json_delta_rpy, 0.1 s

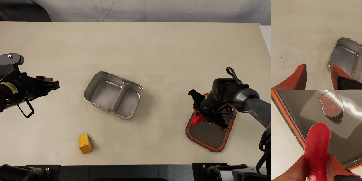R 211 -278 67, -1 1 -100, -83 -56 0, 26. L 255 235 250, 64 -12 -76, 2 -98 17, 33. Camera -16 -34 738, 45 0 -90, -1 -100 0

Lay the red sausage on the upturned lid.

{"right": {"position": {"x": -5.0, "y": -2.1, "z": -10.4}, "rotation": {"roll": 0.0, "pitch": 0.2, "yaw": -0.5}, "grip": 0.00}, "left": {"grip": 0.33}}
